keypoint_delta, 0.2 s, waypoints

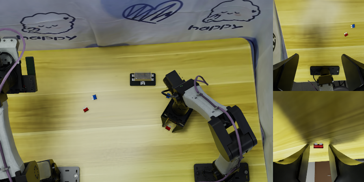R 125 1328 201, -14 96 -24, 85 0 -52, 37. L -356 1035 291, 1 88 47, 100 -2 2, 87. Camera 1338, 0 97 25, 100 0 0

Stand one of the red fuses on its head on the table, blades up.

R500502501503499501495500506 L500500500
